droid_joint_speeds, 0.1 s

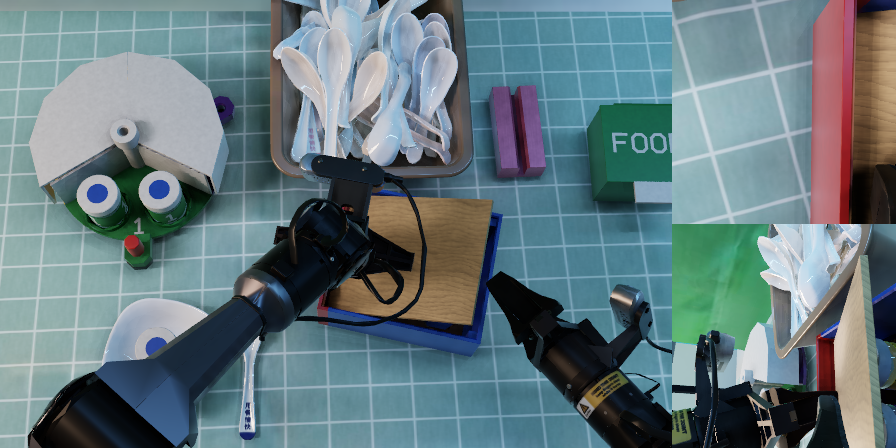R joints 18 84 -11 -19 -55 83, 292 -140 136, 79 55 -27, -7 -35 -93, 47. L joints -41 113 -84 8 47 -32, 361 20 74, 28 -11 -95, -23 -97 5, 0. Camera 53 40 1034, 33 0 -94, -1 -100 0

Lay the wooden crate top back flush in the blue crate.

[-0.07, -0.30, 0.02, -0.18, 0.23, 0.18, 0.52, -0.01, -0.02, -0.08, -0.01, 0.10, 0.01, 1.00]
